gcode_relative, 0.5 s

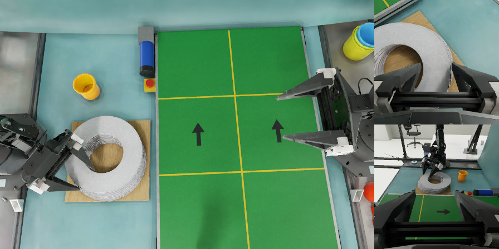R -7 -183 273, -3 99 -12, 100 3 2, 67. L -74 261 51, -42 -58 -70, -80 60 -1, 54. Camera -160 -4 769, 28 0 -96, -4 -100 -1

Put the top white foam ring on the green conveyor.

T2 G91 G1 X-0.1 Y0.3 Z-0.8 A0.0 B0.0 C0.0 S39.1
